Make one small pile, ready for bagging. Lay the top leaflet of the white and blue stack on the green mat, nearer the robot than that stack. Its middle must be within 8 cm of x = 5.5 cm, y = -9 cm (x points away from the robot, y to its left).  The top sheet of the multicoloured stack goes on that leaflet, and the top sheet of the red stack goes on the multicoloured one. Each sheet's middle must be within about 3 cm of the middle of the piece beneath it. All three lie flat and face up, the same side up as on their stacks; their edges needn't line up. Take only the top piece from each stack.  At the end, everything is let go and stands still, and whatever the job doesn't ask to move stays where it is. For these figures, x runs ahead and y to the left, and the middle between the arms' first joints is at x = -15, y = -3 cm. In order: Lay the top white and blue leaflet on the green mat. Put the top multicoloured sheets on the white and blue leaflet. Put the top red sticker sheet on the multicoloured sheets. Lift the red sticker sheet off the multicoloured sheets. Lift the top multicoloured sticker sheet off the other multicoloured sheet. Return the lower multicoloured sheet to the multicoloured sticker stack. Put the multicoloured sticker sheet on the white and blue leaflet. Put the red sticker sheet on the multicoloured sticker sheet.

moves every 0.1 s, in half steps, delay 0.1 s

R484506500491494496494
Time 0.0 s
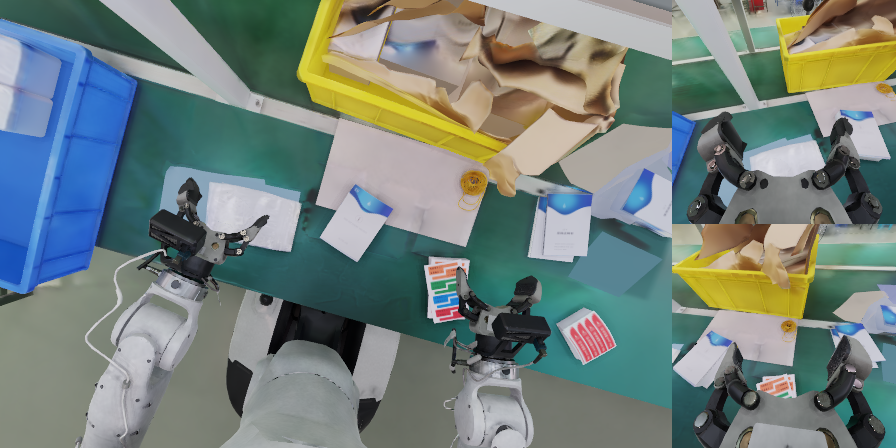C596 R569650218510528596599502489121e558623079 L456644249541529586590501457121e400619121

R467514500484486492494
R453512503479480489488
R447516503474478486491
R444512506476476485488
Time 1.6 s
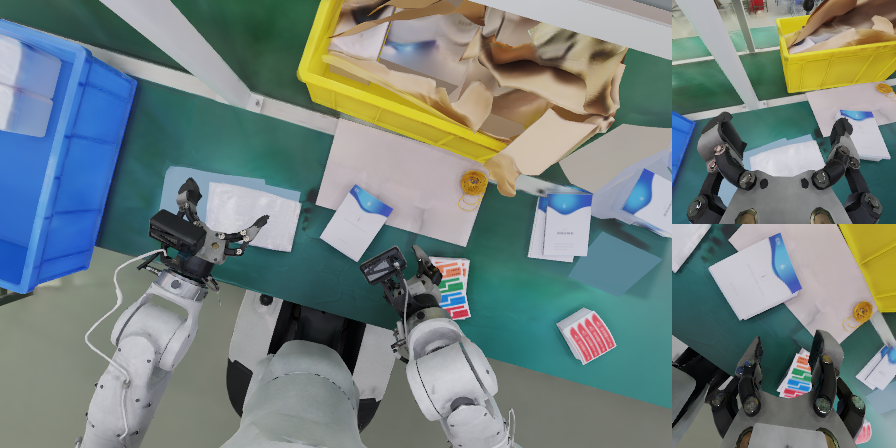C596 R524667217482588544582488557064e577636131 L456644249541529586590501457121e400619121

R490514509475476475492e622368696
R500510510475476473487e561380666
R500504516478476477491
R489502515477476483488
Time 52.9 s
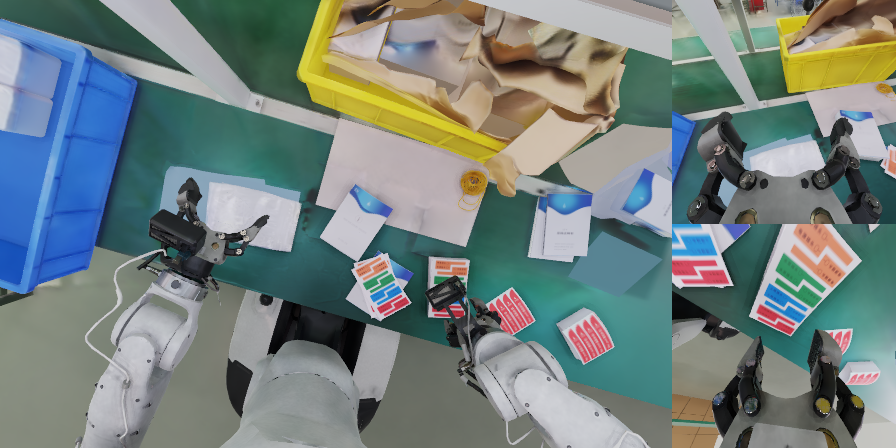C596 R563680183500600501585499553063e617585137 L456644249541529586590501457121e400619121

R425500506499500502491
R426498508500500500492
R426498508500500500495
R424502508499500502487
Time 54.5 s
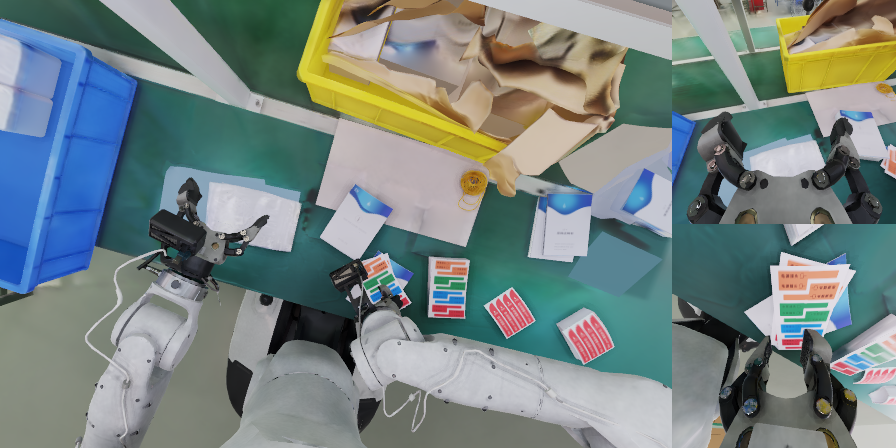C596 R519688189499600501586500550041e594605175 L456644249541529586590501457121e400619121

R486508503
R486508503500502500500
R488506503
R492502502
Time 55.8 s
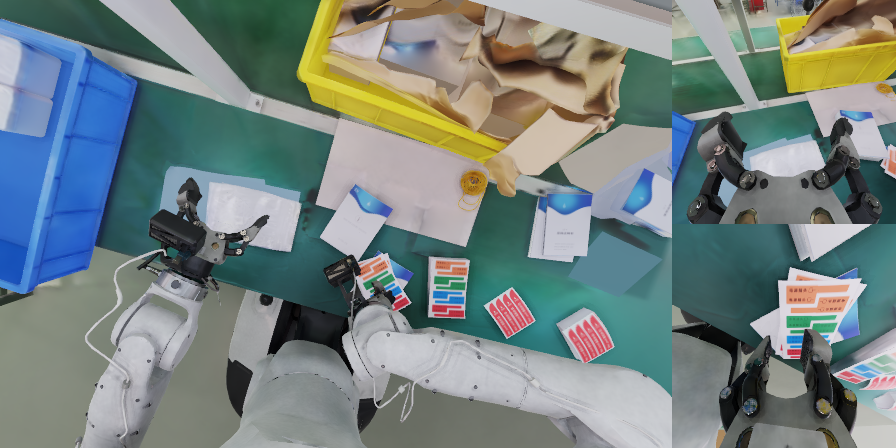C596 R516692190499600501587500550041e591607176 L456644249541529586590501457121e400619121

R502506500
R502506500
R502506500
R501506498
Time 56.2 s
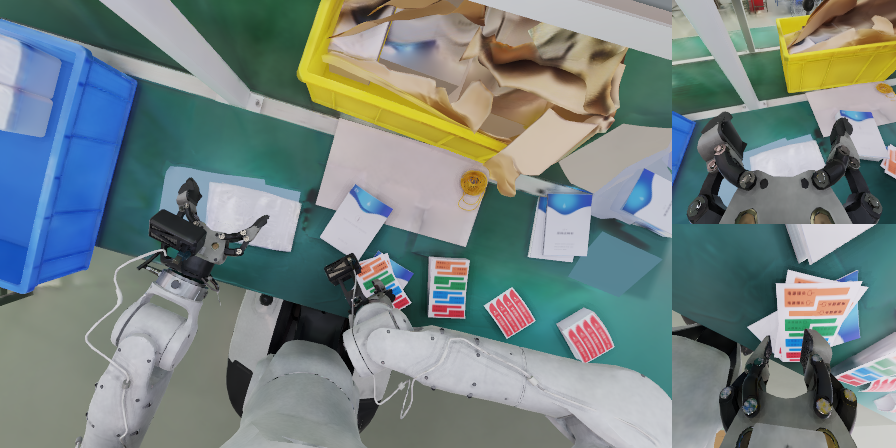C596 R517693190499600501587500549041e590608176 L456644249541529586590501457121e400619121

R501506498
R500506498
R500506500
R500506500
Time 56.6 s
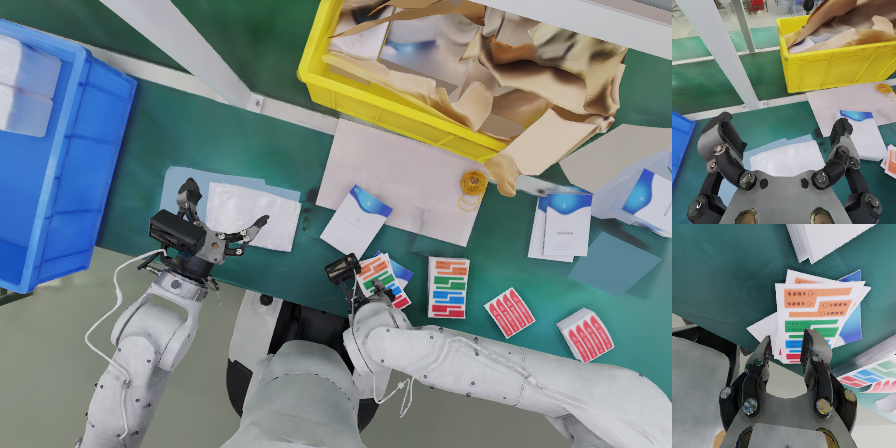C596 R517694190499600501587500549041e590609176 L456644249541529586590501457121e400619121

R502506500
R501506498
R500500500
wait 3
R500494500500500500487
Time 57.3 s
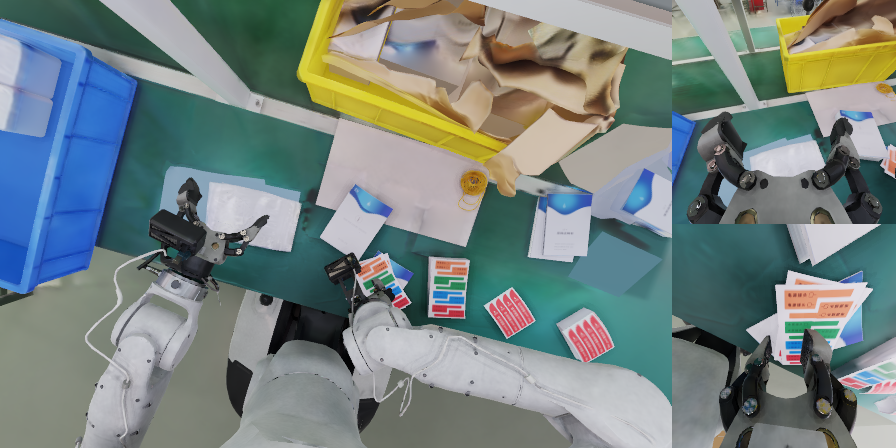C596 R517694190499600501587500549041e590609176 L456644249541529586590501457121e400619121

R500490500500500500487
R500492498500500500472
R500496500500500500478
R500498500500500500489
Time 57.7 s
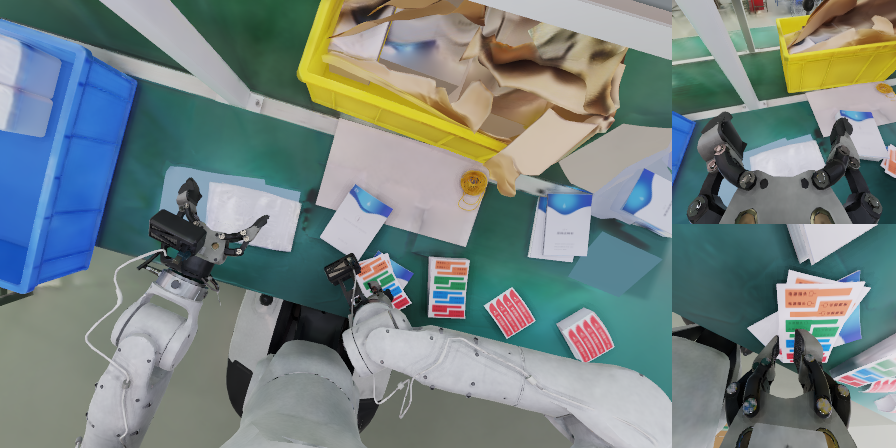C596 R516693190499600501587500549014e590608176 L456644249541529586590501457121e400619121

hold
hold
hold
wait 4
R511472501
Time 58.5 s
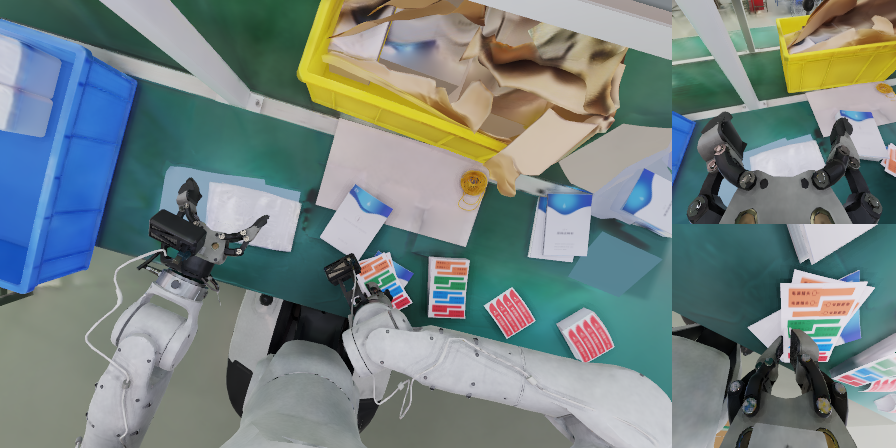C596 R516693190499600501587500550009e591607176 L456644249541529586590501457121e400619121

R519442503500504500500
R540428513502508500500
R556428517502510500500
R566438519500510500500
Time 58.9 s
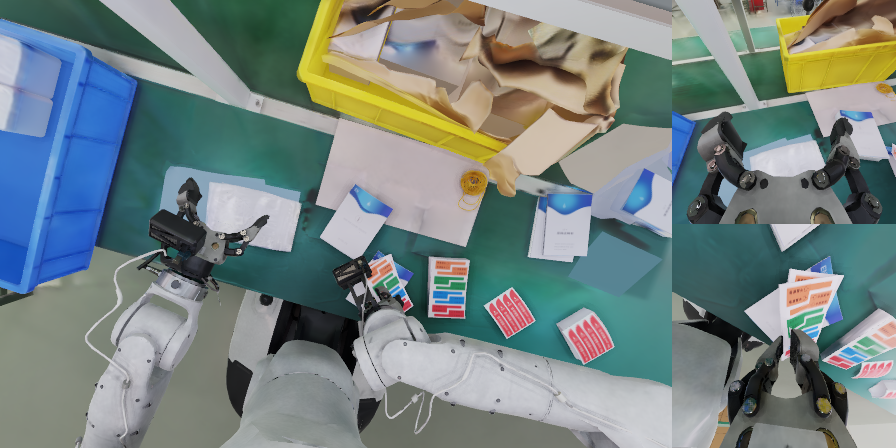C596 R522682191500600500589500546009e596602174 L456644249541529586590501457121e400619121

R566446519500510502500
R540472513502508500500
R514492505e508482498
Re501488504
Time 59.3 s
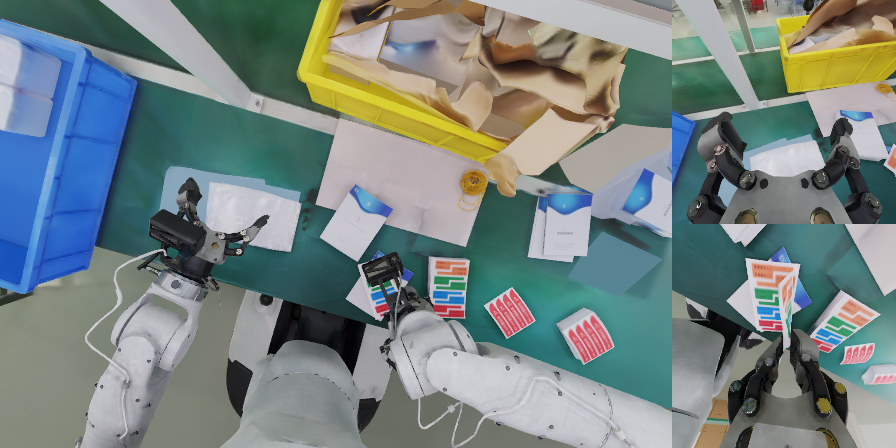C596 R532673194499600501591500541009e604594168 L456644249541529586590501457121e400619121

hold
hold
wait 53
R469492501500488500500
R441484502500476500500
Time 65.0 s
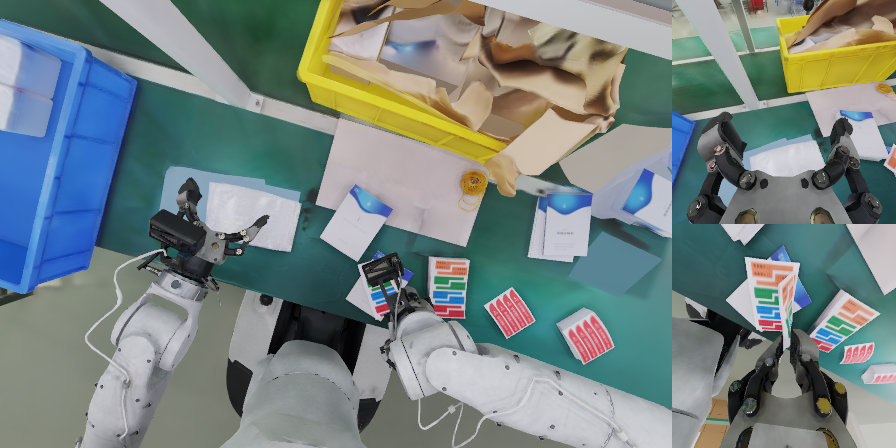C596 R531673193500600501590500543009e603593170 L456644249541529586590501457121e400619121

R455486503500482502500
R459490508500484500500
R444490514500478500500e449476562
R450490514502482500500e456468554
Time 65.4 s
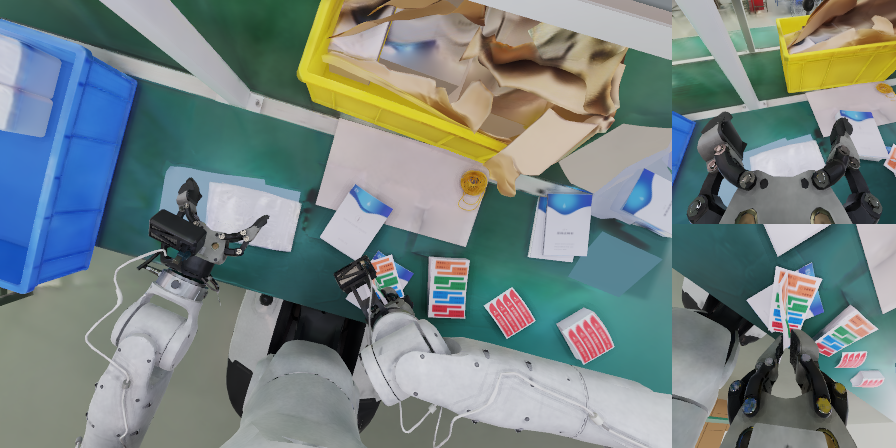C596 R520671194499600500583501555009e596593179 L456644249541529586590501457121e400619121

R459494525503486497500
R446498530500486500500
R454498524500490500500
R457500527500494500500e453482534
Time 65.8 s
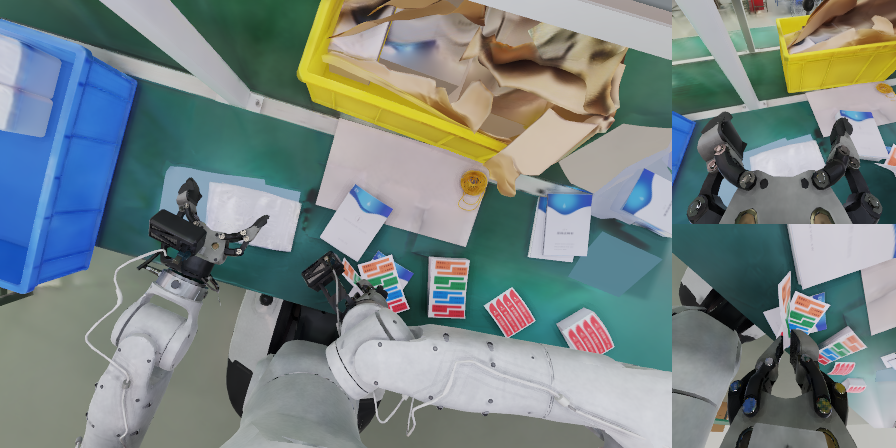C596 R510670198499600501577500564009e586589189 L456644249541529586590501457121e400619121

R449504535500492500500e443480537
R462502536504494499500
R457506525500496500500
R442510525500494500500
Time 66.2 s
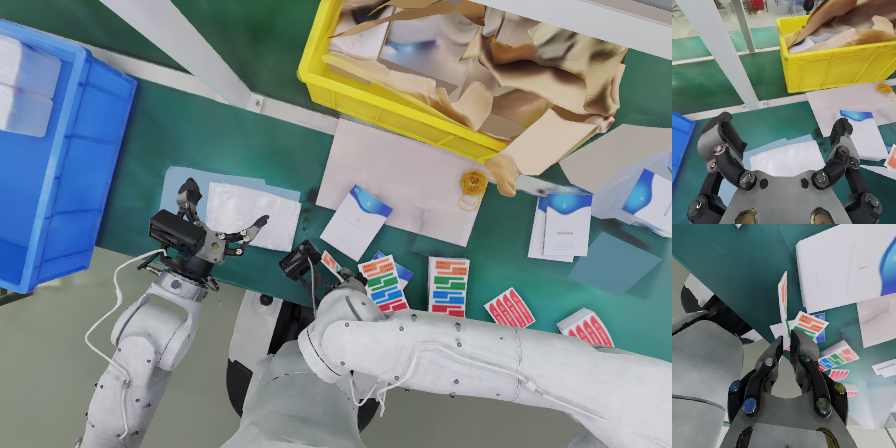C596 R501670204499600501574500568009e576587195 L456644249541529586590501457121e400619121

R455506517e451490520
R460512489e457492517
R456520474
R464516472
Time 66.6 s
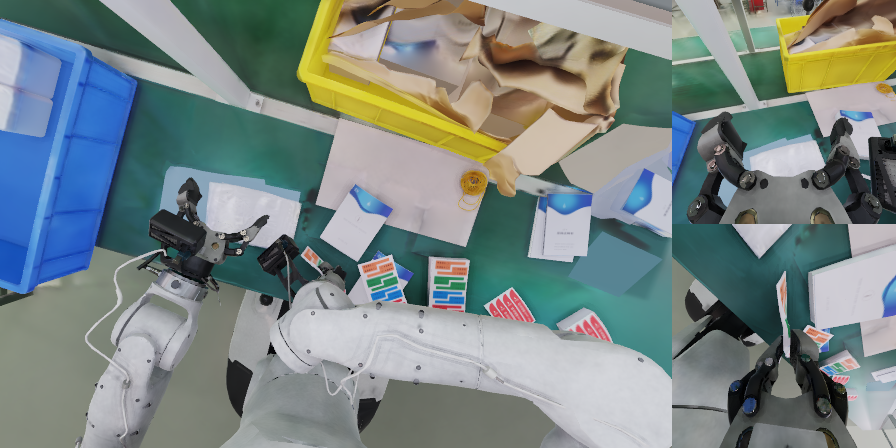C596 R491672205499600501572500569009e567587198 L456644249541529586590501457121e400619121

R468526469
R463538466
R472532468
R480536476
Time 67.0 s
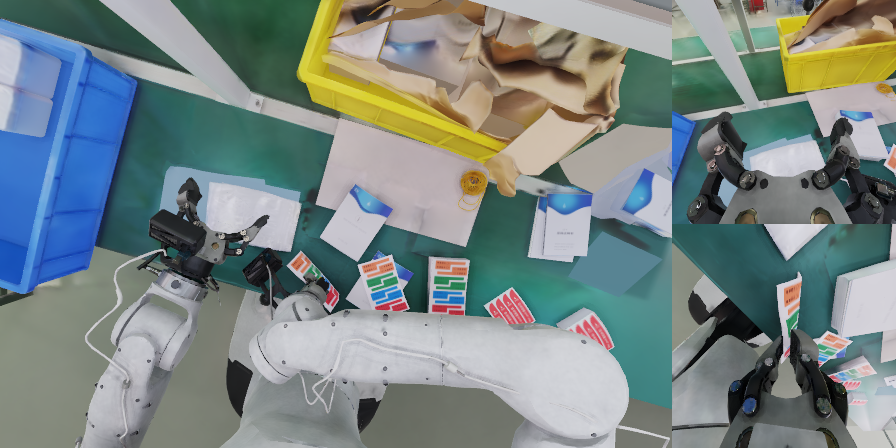C596 R484678198499600501572500569009e559592199 L456644249541529586590501457121e400619121

R482544484
R483544480
R488528486
R494524491
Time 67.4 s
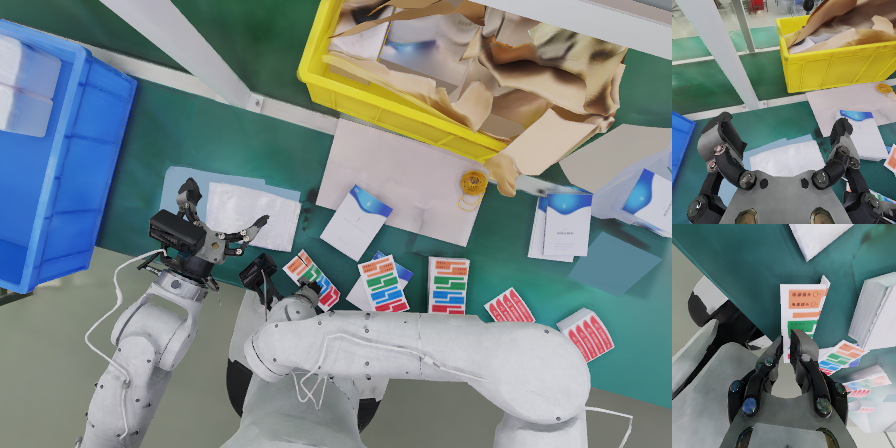C596 R480685195499600501572500569009e555597198 L456644249541529586590501457121e400619121

R495524497
R497522495
R497518495
R497516497
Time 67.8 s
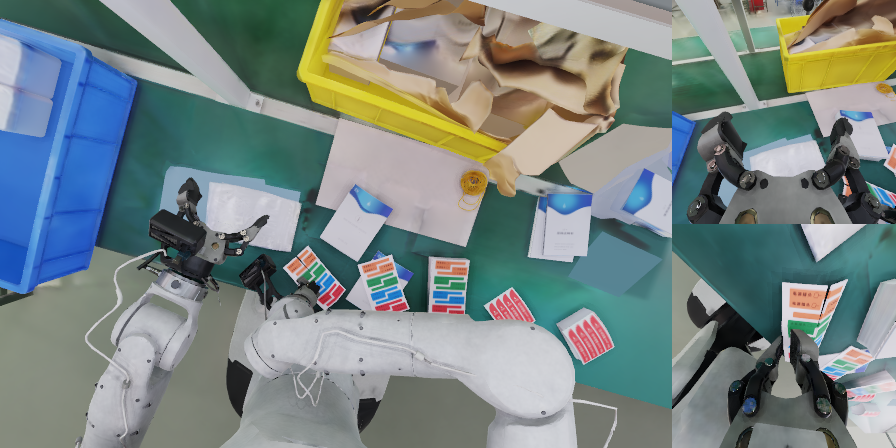C596 R479689194499600501572500569009e553600197 L456644249541529586590501457121e400619121

R497516497
R497516497
R497516497
R498510499
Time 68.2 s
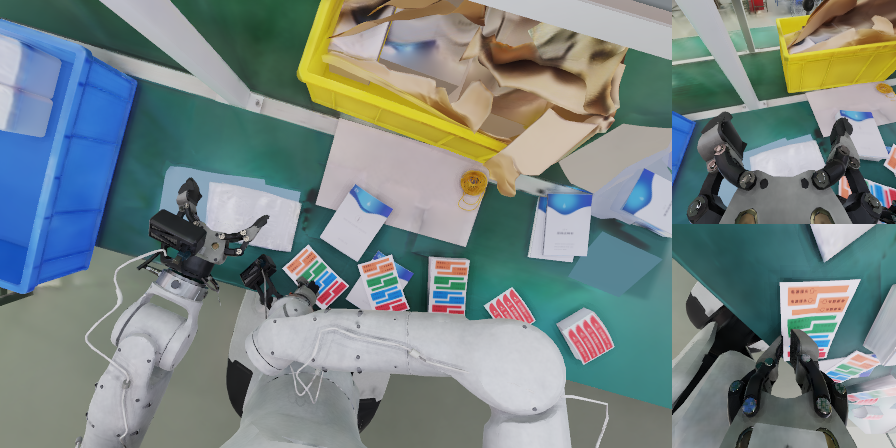C596 R479692193499600501572500569009e552602196 L456644249541529586590501457121e400619121

R500506498498498500528
R500502500500498500528
R500502502500500500518
hold
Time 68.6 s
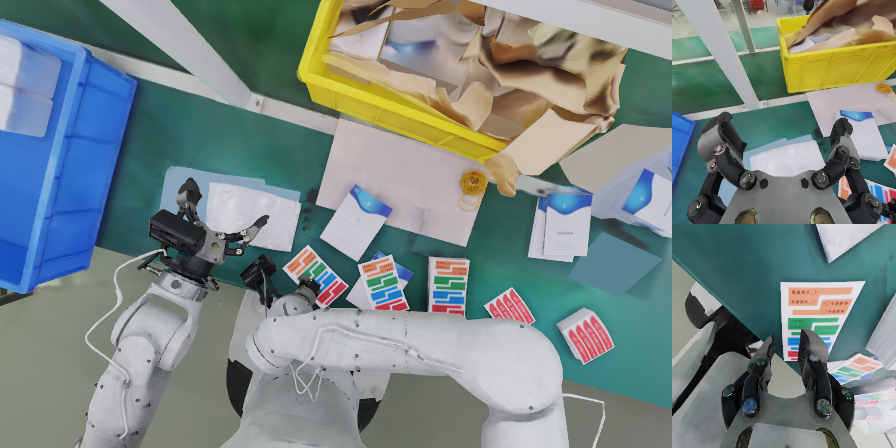C596 R479693193499600501571500570034e552602196 L456644249541529586590501457121e400619121

hold
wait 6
R518474506
R535450510
R555460513502510500500
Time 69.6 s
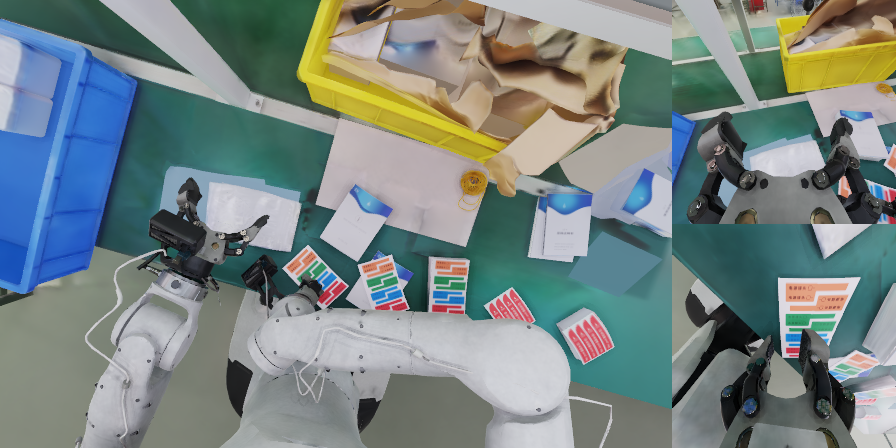C596 R481690193499600500571501570036e555601196 L456644249541529586590501457121e400619121

R569480512502520500500
R559492506500518498500
R558498502498516500500
R565502498498520500500e569510471
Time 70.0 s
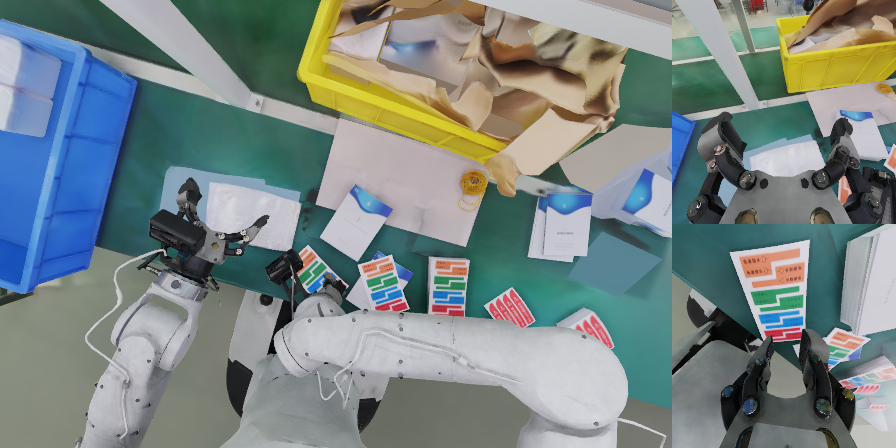C596 R494686195499600501580501561036e569598194 L456644249541529586590501457121e400619121

R571504497500522498500
R561506487498522500500
R552510487500520500500
R544510485500518500500
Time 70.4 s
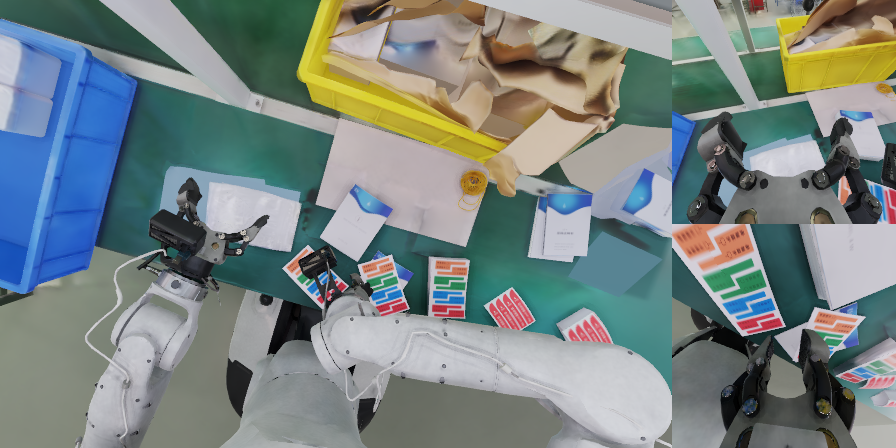C596 R506687195499600501587500549036e580601188 L456644249541529586590501457121e400619121

R535508485498516500500e543576424
R516506482496512501500e521546452
R511504485497508503500
R514504488499508502500
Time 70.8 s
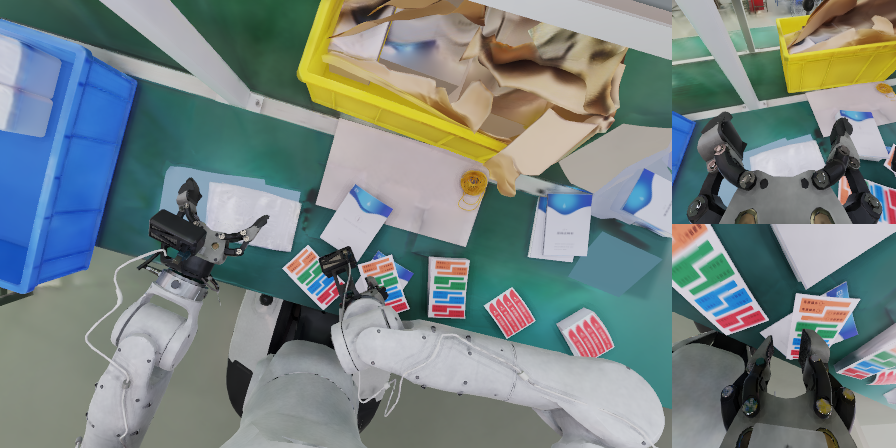C596 R512689193500600501591500541036e587611177 L456644249541529586590501457121e400619121

R517504492500510500500
R512504491498508500500
R510504489498508500500
R513504493500506500500
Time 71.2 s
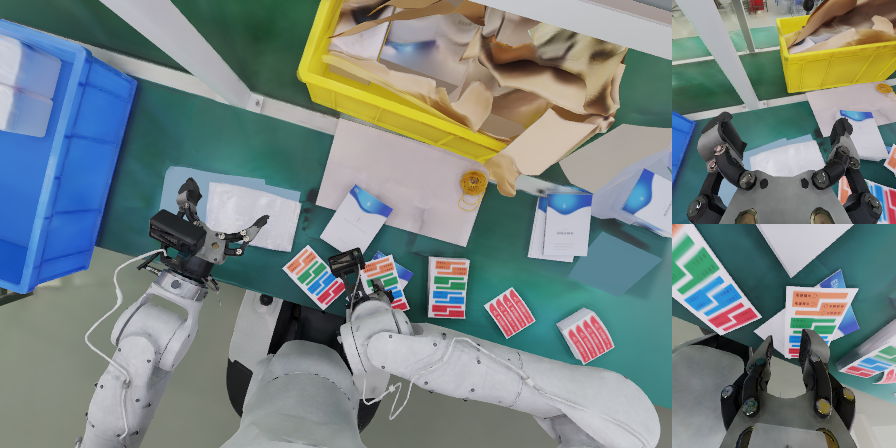C596 R516690192500600501594500535036e590614171 L456644249541529586590501457121e400619121

R512504489498506500500
R511502493
R503500497
hold
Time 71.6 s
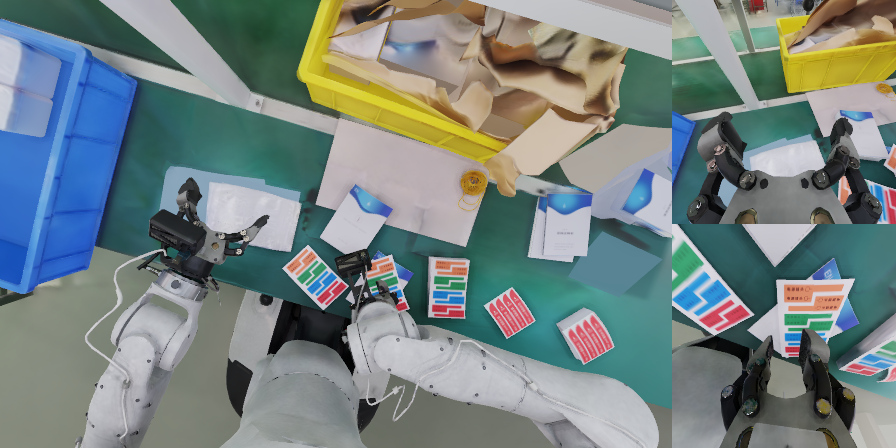C596 R518690191500600501595500532036e591616168 L456644249541529586590501457121e400619121

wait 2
R500506498
R500512498500502500500
R500510498
R500510498
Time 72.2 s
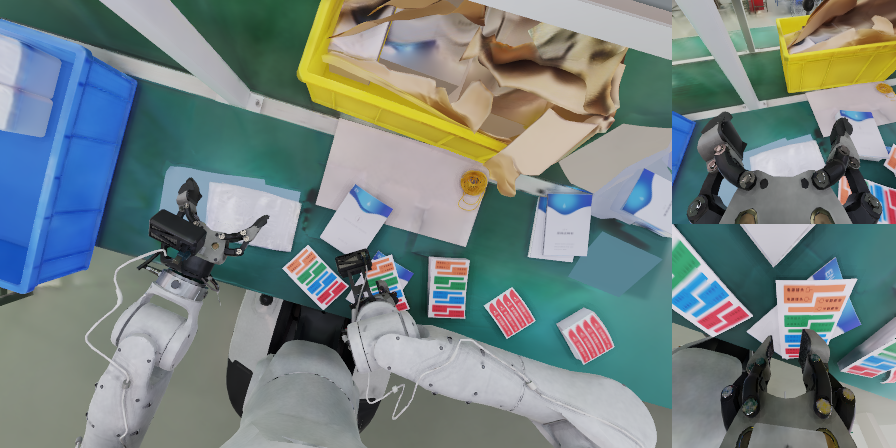C596 R518691191500600501595500532036e591617167 L456644249541529586590501457121e400619121

R500512500
R500510500
R500506500e501494506
R498504500e502492508
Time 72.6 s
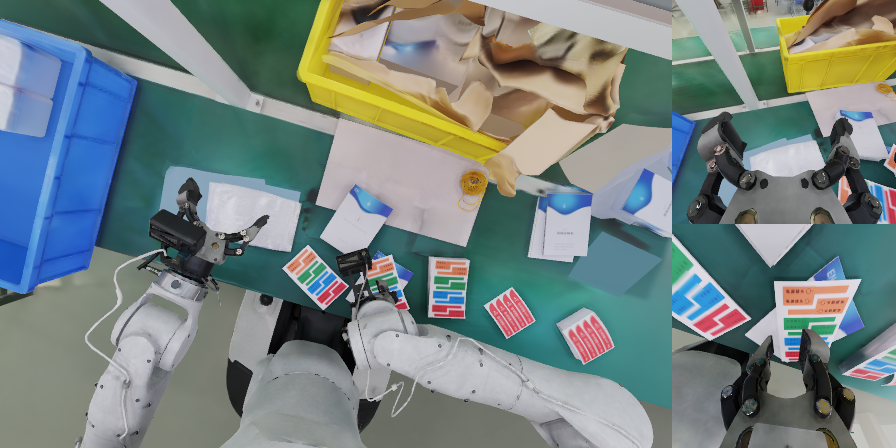C596 R518693191500600501595500531036e591617167 L456644249541529586590501457121e400619121

R500504502
R498504500
R498506500
R498506499
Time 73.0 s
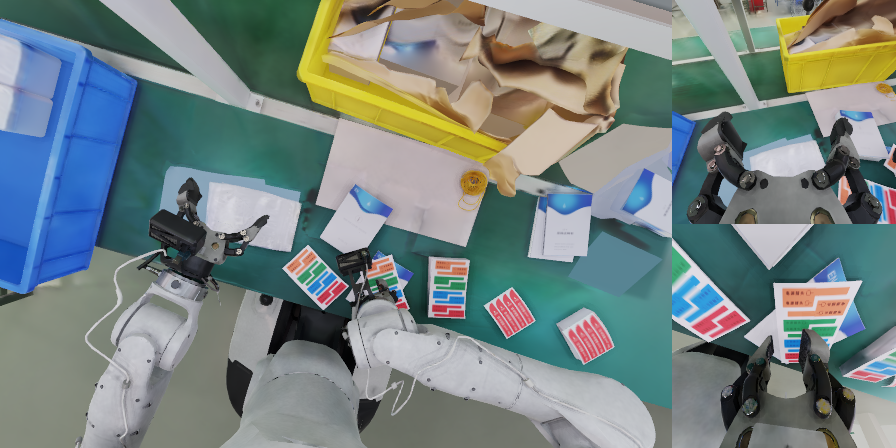C596 R518694191500600501595500531036e591617167 L456644249541529586590501457121e400619121

R500506498
R500506498
R500500500
hold
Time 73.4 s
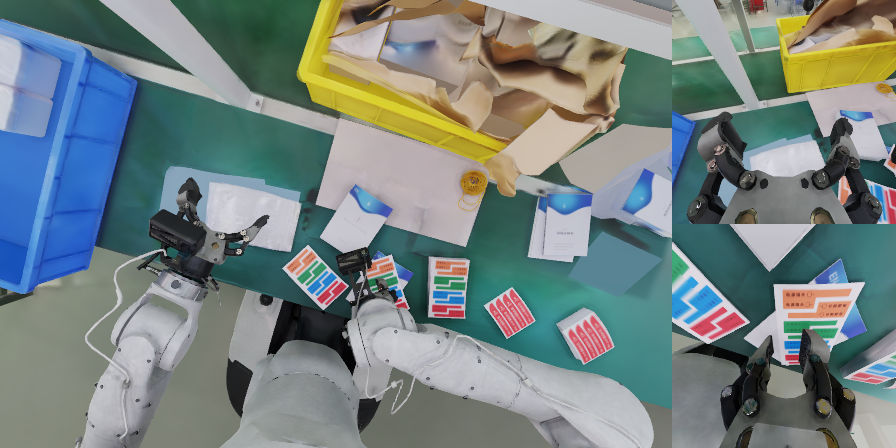C596 R518695191500600501595500531037e591617167 L456644249541529586590501457121e400619121

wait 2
R500494500500500500492
R500490500500500500492
R500492500500500500474
R500496500500500500478
R500498500500500500488
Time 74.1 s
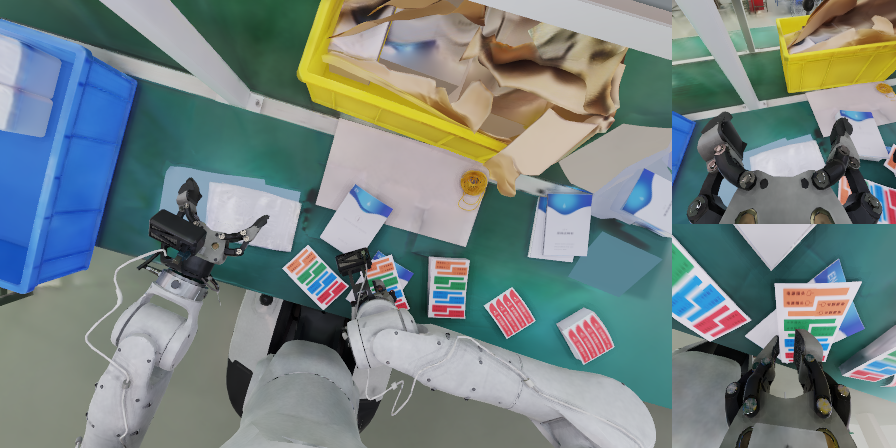C596 R518694191500600501595500531014e591616168 L456644249541529586590501457121e400619121

hold
hold
hold
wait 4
R510472500500502500500
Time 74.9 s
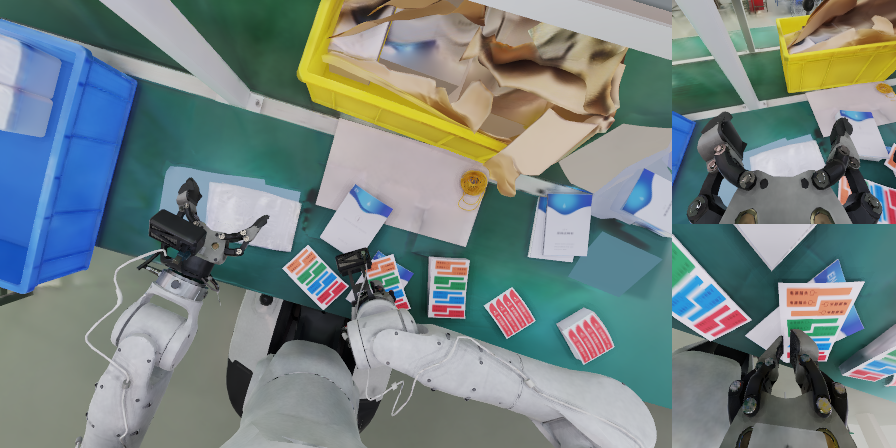C596 R518693191500600501595500531008e591616168 L456644249541529586590501457121e400619121

R519444502
R535430510502508501500
R555428513502510501500
R565438513502512500500
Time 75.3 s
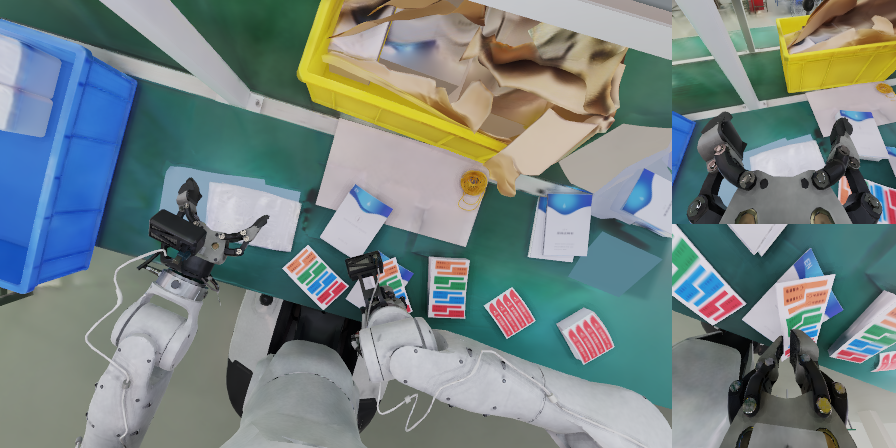C596 R523682191500600500596500528008e596613165 L456644249541529586590501457121e400619121

R566446517504510499500
R540468511502506500500
R512488507
R500498502
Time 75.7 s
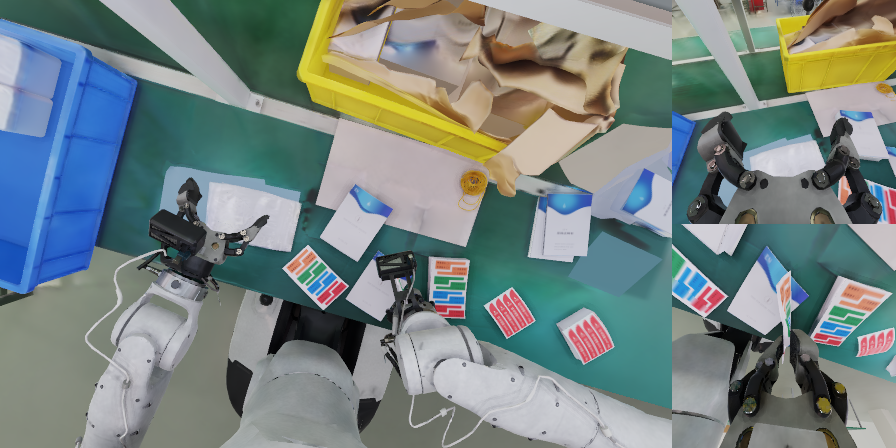C596 R533674193500600501597500522008e604605161 L456644249541529586590501457121e400619121

hold
hold
hold
hold
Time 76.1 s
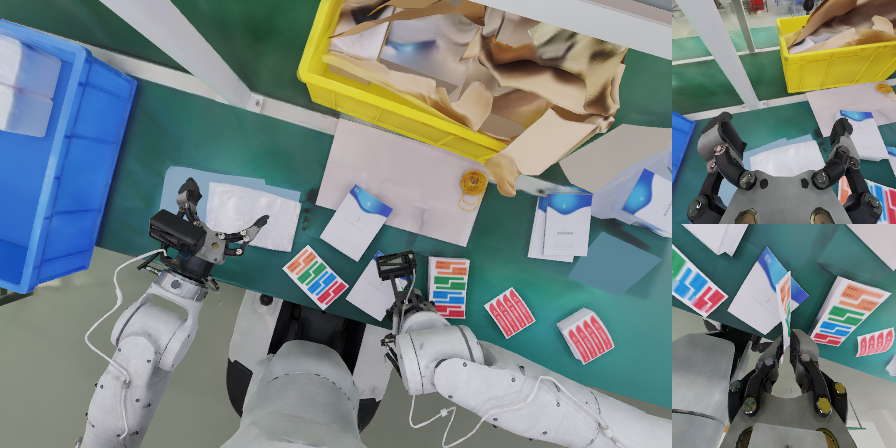C596 R533674193500600501597500523008e604605161 L456644249541529586590501457121e400619121

hold
hold
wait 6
R529494501500504500500
R558488500500508500500
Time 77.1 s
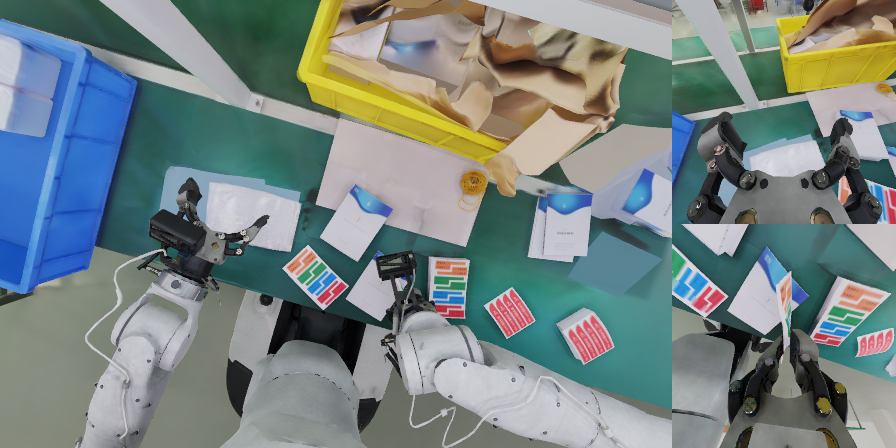C596 R534673193500600501597500522008e605604160 L456644249541529586590501457121e400619121

R565486503502510500500
R564484501502510500500e535456456
R568484502500510500500e532450455
R575482504501510498500
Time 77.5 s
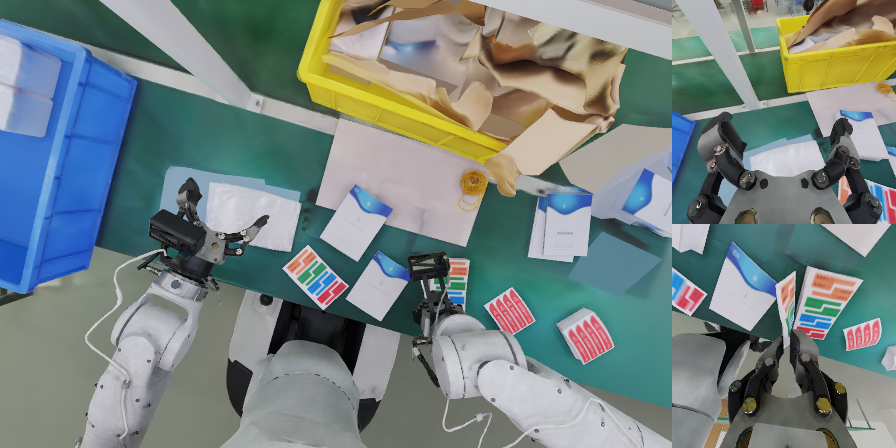C596 R547671193499600501599501516008e611598150 L456644249541529586590501457121e400619121

R548488505501508498500
R546488503500508500500
R560484502500510500500
R576482506501514498500
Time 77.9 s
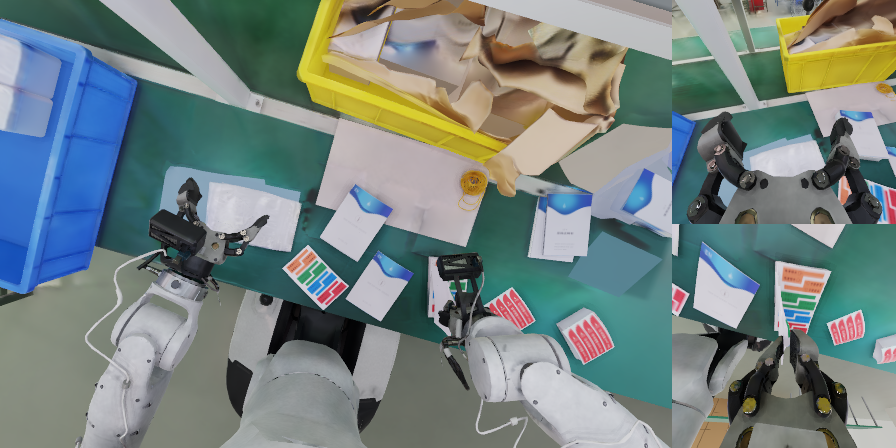C596 R559668193500600500599500511008e615592142 L456644249541529586590501457121e400619121

R548488505502508500500e509470471
R534494506502510500500e506476482
R536494504500514500500
R499508504500512500500
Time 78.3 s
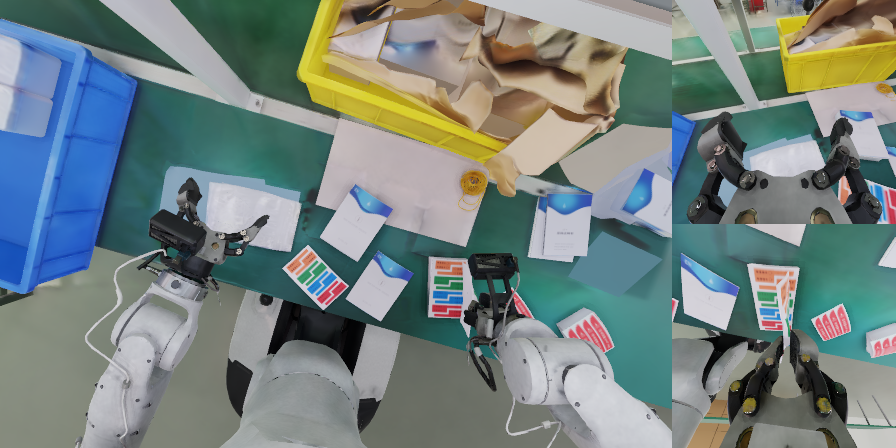C596 R569666194500600501600500501008e617588137 L456644249541529586590501457121e400619121

R456522505500508498500
R444522499498502500500
R450534498
R455548501
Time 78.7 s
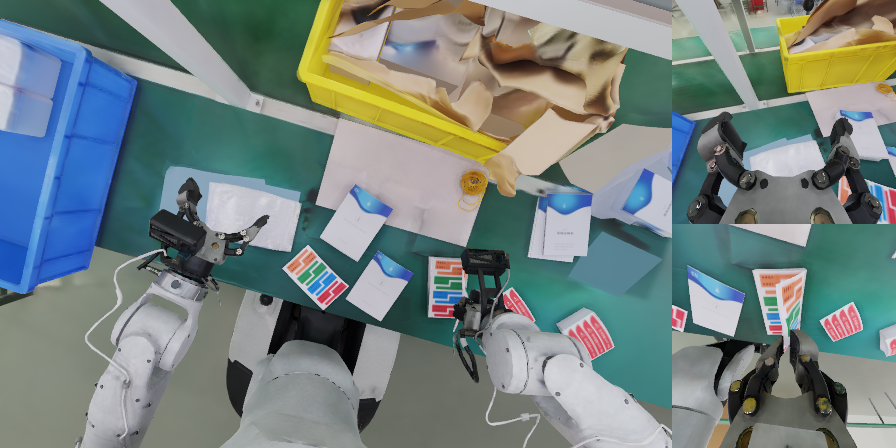C596 R562670195500600501600500497008e616590140 L456644249541529586590501457121e400619121

R456550496
R468540497
R479534497
R485532498
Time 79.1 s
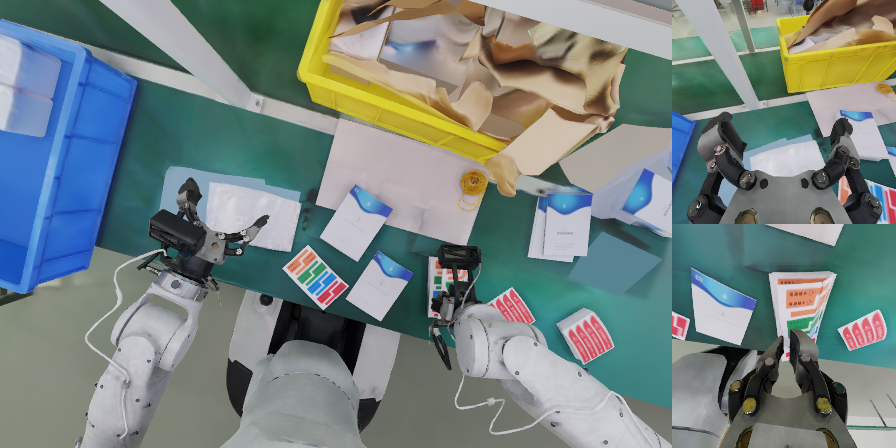C596 R555678195500600501600500497008e613596146 L456644249541529586590501457121e400619121

R489528497
R491522498
R494518499
R494516499
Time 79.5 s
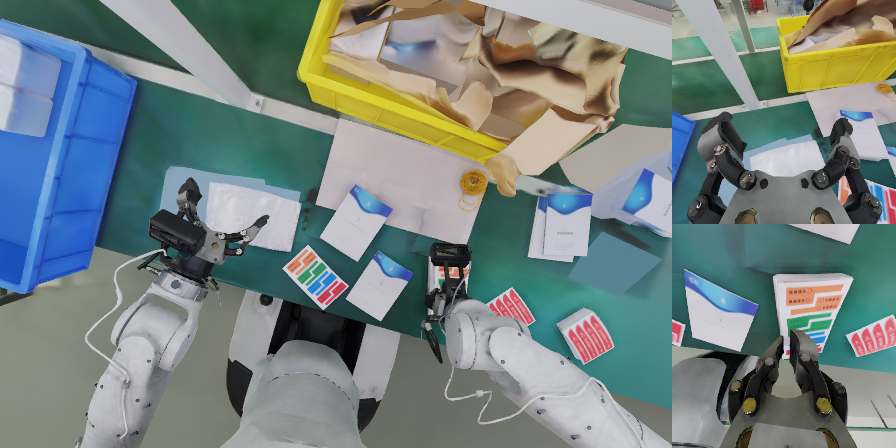C596 R554683195500600501600500497008e612599148 L456644249541529586590501457121e400619121

R494514499
R494514499
R494516499
R496510499
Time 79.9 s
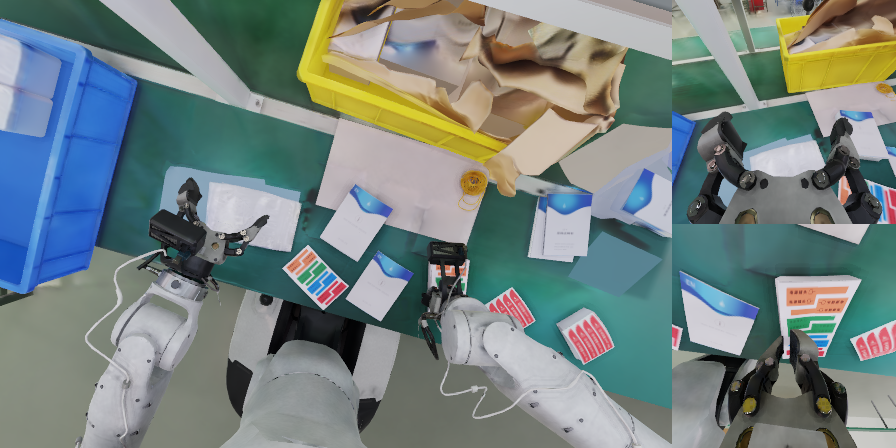C596 R553686195500600501600500497008e611600148 L456644249541529586590501457121e400619121

R498504499500500500529
R498500500500500500529
R498500500500500500519
hold
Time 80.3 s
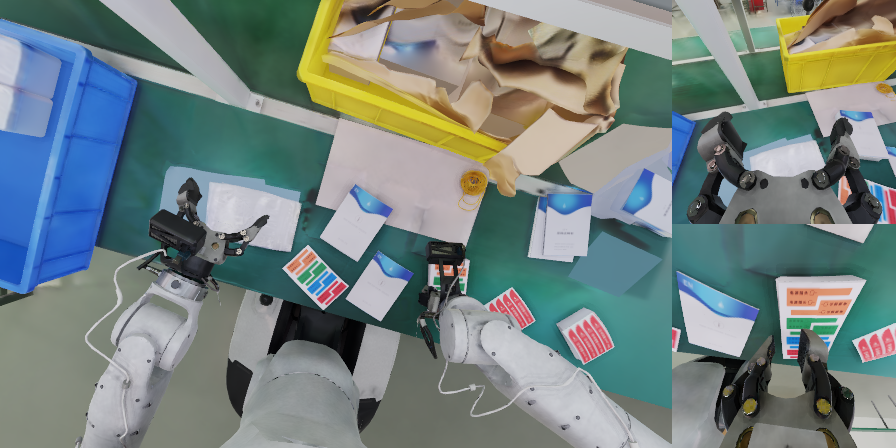C596 R552687195500600501600500497034e611601149 L456644249541529586590501457121e400619121

hold
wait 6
R478474501500496500500
R455448503500494500500
R440458508502480501500
